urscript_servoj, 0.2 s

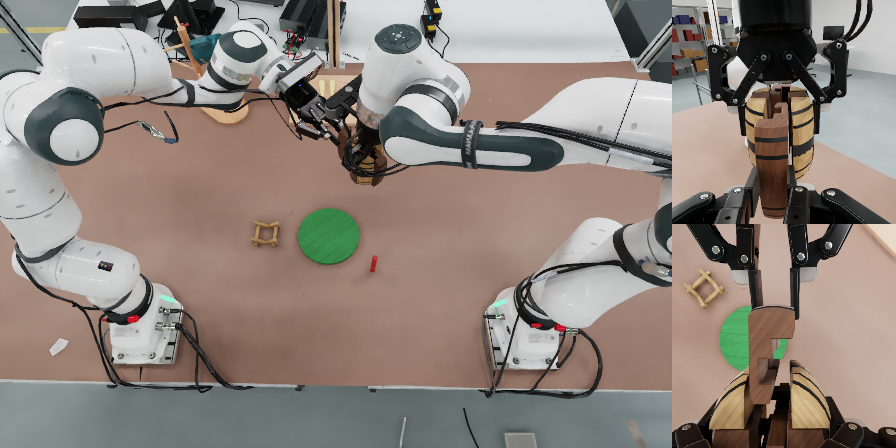R joints 53 -13 6 -121 0 115 14, 261 -79 369, 8 9 -99, 72 -69 -1, 83. L joints -13 18 -28 -106 -65 100 119, 322 -19 373, -65 -70 -31, -73 68 0, 26. Camera -281 -27 1123, 44 2 -90, 2 -100 -1
servoj([0.9282, -0.2322, 0.1089, -2.1163, -0.0036, 2.0052, 0.2400]) # right
rq_move(18) # right
servoj([-0.2212, 0.3068, -0.4811, -1.8475, -1.1259, 1.7418, 2.0778]) # left
rq_move(181) # left

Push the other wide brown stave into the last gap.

rq_move(130) # right
servoj([-0.2259, 0.3090, -0.4883, -1.8467, -1.1293, 1.7489, 2.0728]) # left
rq_move(255) # left
